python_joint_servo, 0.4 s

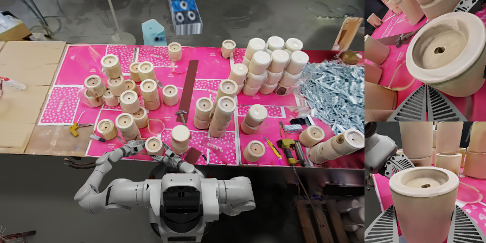R joints -78 -1 -30 -61 -10 15 15, 420 174 61, 60 71 -38, 76 -65 -2, 119. L joints 78 52 23 -77 12 -21 -24, 473 256 69, 55 -50 -67, -83 -20 -53, 0. Camera -133 3 1525, 47 -1 -88, -2 -100 0
right.servo_j([-1.365, -0.019, -0.529, -1.067, -0.167, 0.258, 0.257])
right.gripper.move(0.119)
left.servo_j([1.370, 0.907, 0.400, -1.351, 0.212, -0.360, -0.410])
left.gripper.move(0.000)

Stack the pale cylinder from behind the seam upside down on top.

right.servo_j([-1.364, -0.019, -0.533, -1.071, -0.176, 0.263, 0.253])
right.gripper.move(0.114)
left.servo_j([1.385, 0.911, 0.396, -1.370, 0.208, -0.352, -0.405])
